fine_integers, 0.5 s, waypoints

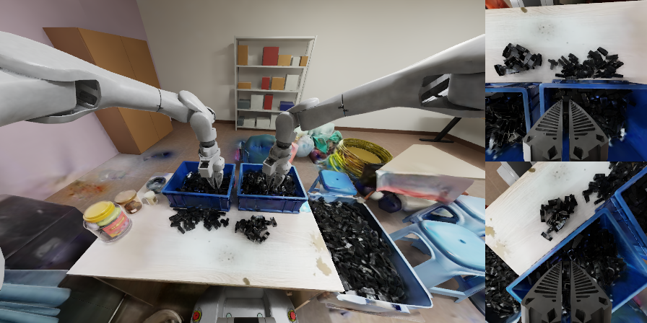R 523 -130 153, 5 2 -100, 68 73 5, 18. L 527 146 150, 5 -3 -100, 7 100 -3, 12. Base. Camera 52 24 643, 81 -1 -59, 0 -100 1
52301,-12963,15259,11370,28863,610,1753,52717,14604,14976,1104,30917,-428,1242,0,0,0

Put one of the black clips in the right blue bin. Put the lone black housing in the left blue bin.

53057,-13021,13290,9775,29376,664,0,53530,14358,12759,1158,30819,-568,0,-6,0,0
